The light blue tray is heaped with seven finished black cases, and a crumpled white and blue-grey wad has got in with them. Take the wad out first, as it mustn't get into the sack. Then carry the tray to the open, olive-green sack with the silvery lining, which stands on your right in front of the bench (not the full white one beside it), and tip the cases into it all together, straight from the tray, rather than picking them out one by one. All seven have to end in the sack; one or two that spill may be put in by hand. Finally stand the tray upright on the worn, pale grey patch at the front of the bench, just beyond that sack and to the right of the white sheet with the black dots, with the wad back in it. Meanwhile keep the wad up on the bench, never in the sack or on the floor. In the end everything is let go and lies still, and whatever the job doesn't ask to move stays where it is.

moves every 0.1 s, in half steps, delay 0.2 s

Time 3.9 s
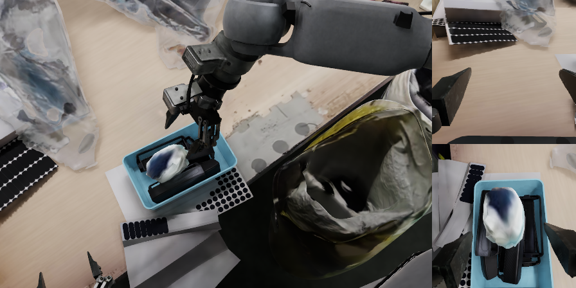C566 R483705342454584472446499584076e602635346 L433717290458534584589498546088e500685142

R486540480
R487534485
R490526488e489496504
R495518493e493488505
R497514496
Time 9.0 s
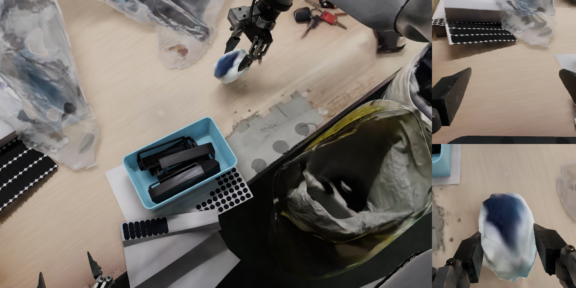C566 R512725401453584473449499586051e591635349 L433717290458534584589498546088e500685142

R505516504e492494503
R507514508
R505512509
R505512509
R505514504
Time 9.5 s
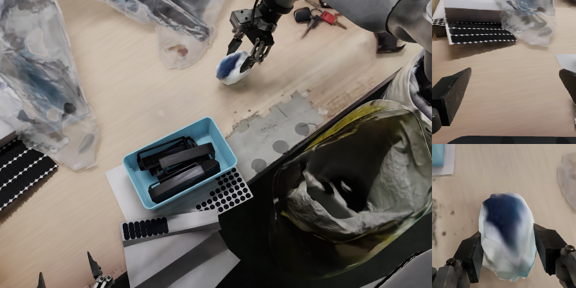C566 R513729403453584473449499586051e587636349 L433717290458534584589498546088e500685142

R504508502
R501504498e504496500
hold
hold
hold
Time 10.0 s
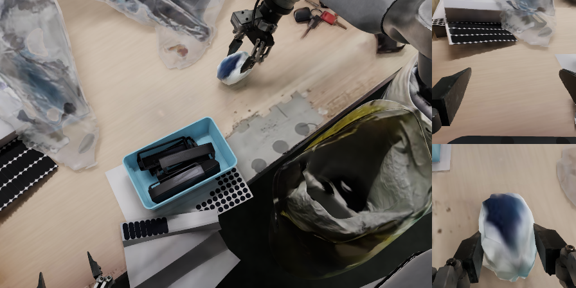C566 R513731403453584473449500586050e586636349 L433717290458534584589498546088e500685142

hold
R500484500502502501518
R500468500502502501518
R500446491501500498516
R495432484499498497506
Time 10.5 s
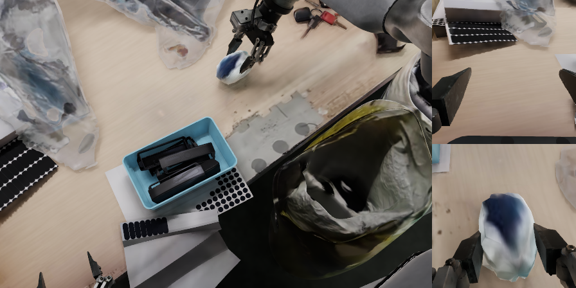C566 R513727403453584474451499587064e589634349 L433717290458534584589498546088e500685142

R479448461497498496500
R470472443496500494500
R480492455498498495500
R480498455498498495500
R476504448497500492500
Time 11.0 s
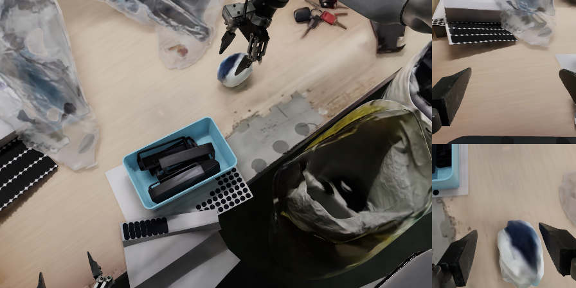C566 R508718394456585472451503587067e593629349 L433717290458534584589498546088e500685142

R480502455496498494500
R480502459496498494500
R478504454495500491500e489484504
R471504446496498489500e485484504
R475502450496498489500
